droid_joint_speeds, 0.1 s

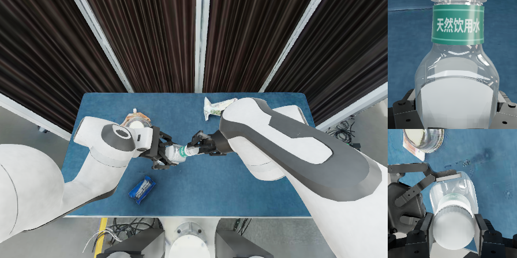R joints 29 -8 -14 -148 63 133 -67, 412 -15 221, 0 71 -71, -20 -69 -69, 35. L joints 27 4 -36 -148 -69 134 94, 411 63 137, 0 -71 -71, -100 0 1, 56. Camera 233 -11 794, 40 1 -92, 3 -100 1

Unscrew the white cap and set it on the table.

[0.01, -0.06, -0.04, -0.02, -0.07, 0.00, -1.33, 1.00, 0.00, -0.01, 0.00, -0.01, -0.01, 0.03, 0.00, 0.81]
